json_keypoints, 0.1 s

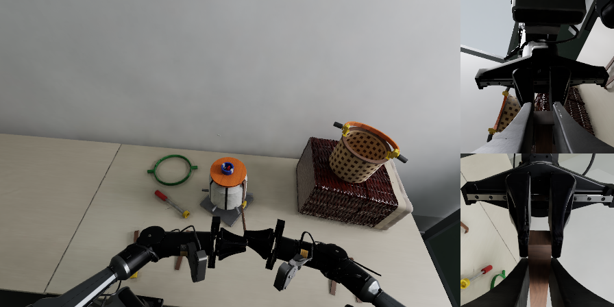R 151 -15 329, 24 97 -4, 35 -5 94, 15. L 128 5 339, 8 -99 -9, -35 6 -93, 16. Camera -111 36 962, 66 2 -75, 6 -100 3
{"right": {"points": [122.9, -131.3, 333.6, 145.1, -13.9, 312.8, 157.2, -15.6, 345.4]}, "left": {"points": [119.2, 123.8, 349.7, 122.0, 5.6, 322.2, 134.6, 3.6, 355.4]}}

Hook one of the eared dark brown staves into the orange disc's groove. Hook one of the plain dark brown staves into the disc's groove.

{"right": {"points": [122.9, -131.3, 333.5, 147.6, -14.3, 319.8, 154.6, -15.3, 338.5]}, "left": {"points": [119.2, 123.8, 349.6, 119.7, 6.1, 316.0, 136.8, 3.2, 361.2]}}
